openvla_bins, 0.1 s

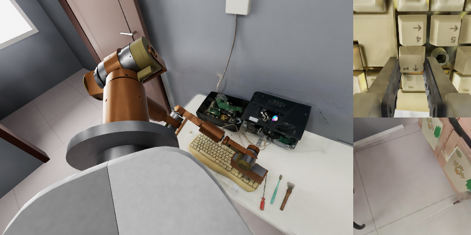R 851 579 339, 74 20 64, 41 62 -67, 84. L 358 308 876, 20 64 75, 72 42 -55, 14. Base. Head 65 56. Camera 952, -18 -64 -74

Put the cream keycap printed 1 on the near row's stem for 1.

128 128 128 128 128 128 254 128 128 128 128 128 128 40 128 128 128 128 128
